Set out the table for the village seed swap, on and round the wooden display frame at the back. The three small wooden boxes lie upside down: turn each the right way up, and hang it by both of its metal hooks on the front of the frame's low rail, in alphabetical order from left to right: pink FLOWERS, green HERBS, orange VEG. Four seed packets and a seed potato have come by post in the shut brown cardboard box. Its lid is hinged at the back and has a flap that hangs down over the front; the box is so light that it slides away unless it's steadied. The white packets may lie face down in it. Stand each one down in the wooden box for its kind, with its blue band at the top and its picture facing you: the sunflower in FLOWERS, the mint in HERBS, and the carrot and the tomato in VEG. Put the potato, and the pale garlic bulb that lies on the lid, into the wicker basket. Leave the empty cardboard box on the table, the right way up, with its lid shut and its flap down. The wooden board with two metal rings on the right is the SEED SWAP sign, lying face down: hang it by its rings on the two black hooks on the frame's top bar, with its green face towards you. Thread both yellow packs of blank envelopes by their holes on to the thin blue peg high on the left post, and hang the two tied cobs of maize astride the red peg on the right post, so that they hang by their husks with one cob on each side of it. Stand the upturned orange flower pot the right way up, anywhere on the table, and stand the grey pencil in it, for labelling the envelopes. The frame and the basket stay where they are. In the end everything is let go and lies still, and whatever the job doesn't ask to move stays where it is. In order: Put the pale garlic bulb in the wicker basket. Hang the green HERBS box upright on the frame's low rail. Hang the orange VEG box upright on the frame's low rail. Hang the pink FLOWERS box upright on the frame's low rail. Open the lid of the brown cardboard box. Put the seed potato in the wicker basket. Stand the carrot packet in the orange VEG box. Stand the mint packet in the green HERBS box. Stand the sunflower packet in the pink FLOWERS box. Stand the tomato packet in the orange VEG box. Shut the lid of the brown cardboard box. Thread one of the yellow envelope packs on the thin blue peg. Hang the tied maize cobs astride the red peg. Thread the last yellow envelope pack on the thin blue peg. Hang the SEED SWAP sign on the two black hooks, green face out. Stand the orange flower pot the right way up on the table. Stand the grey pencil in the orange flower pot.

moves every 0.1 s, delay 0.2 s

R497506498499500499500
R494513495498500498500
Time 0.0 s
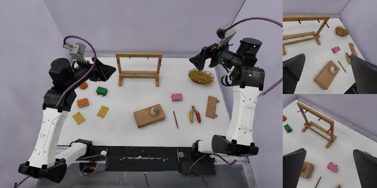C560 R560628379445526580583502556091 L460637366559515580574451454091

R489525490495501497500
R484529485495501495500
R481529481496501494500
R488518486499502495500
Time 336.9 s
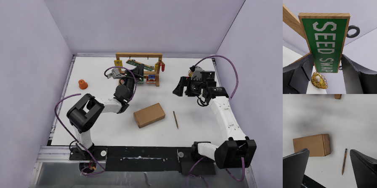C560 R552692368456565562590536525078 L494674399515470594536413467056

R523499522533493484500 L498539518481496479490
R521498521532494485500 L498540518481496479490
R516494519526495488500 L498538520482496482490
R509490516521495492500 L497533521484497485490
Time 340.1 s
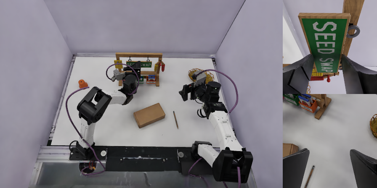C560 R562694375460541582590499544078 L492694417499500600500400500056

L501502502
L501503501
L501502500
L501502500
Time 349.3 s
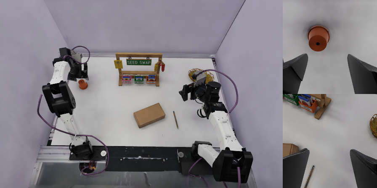C560 R562694375460541582590499544078 L397719406505591541600493504080

L490505491494503505500
L490505491494503505500
L492505492495502504500
L494504492495501503500
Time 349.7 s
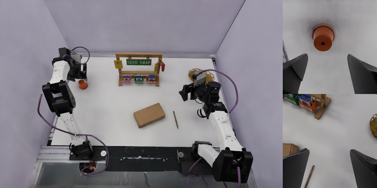C560 R562694375460541582590499544078 L394720406503592539600496502080

L496504491495501503500
L497503492496501502500
L498503492496501502500
L498503492496501502500
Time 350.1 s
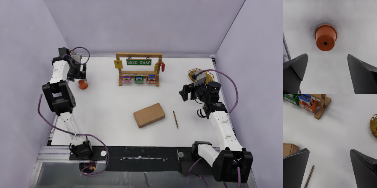C560 R562694375460541582590499544078 L393720405502593538600498501080

L498503493497500501500
L499502495
L499502497
L500502498
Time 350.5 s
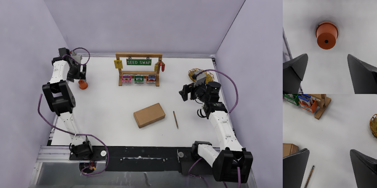C560 R562694375460541582590499544078 L393721404501593536600499500080

hold
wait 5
L500508502
L500514505
L499521509
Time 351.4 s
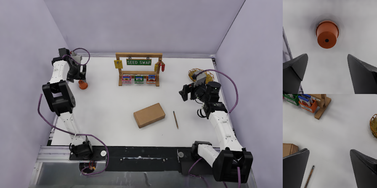C560 R562694375460541582590499544078 L392721403501594535600499500080

L499525512
L499523513
L500519513
L500513513
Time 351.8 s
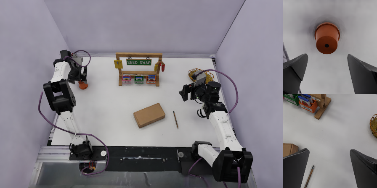C560 R562694375460541582590499544078 L392727404501594533600499500080

L501510513
L501507511
L502507510
L502507509
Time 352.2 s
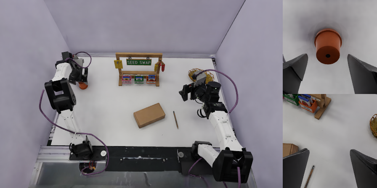C560 R562694375460541582590499544078 L392732406501594533600499500080

L502508510
L503508509
L503506508
L503503507
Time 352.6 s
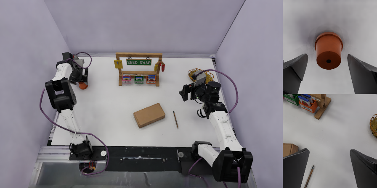C560 R562694375460541582590499544078 L391734407501594533600499500080

L503501506
L503501506
L503501506
L502501505
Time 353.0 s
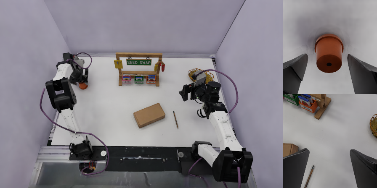C560 R562694375460541582590499544078 L391735407501594534600499500080

L501501503
L501500502
L501499501
hold
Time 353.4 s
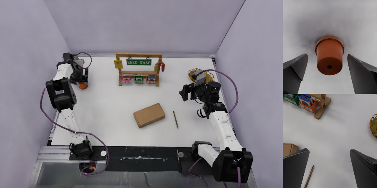C560 R562694375460541582590499544078 L391735408500594535600499501080

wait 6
L503499501
L504499501499501500500
L504500501
L504499501
hold
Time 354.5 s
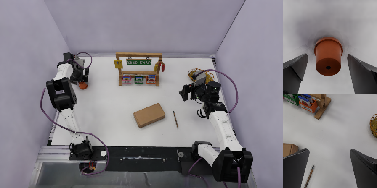C560 R562694375460541582590499544078 L392735409501594535600499500080

hold
hold
L499498500
L499498500
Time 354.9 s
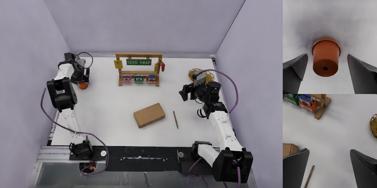C560 R562694375460541582590499544078 L393735409501594534600499500080

L499498500
hold
hold
hold
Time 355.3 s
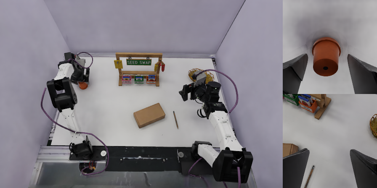C560 R562694375460541582590499544078 L393735409501594534600499500080

hold
R497500500498500503500 L499500500501500501460
R493500500497499507500 L499500500501500501460
R485500500493499513500 L500493500501500500464
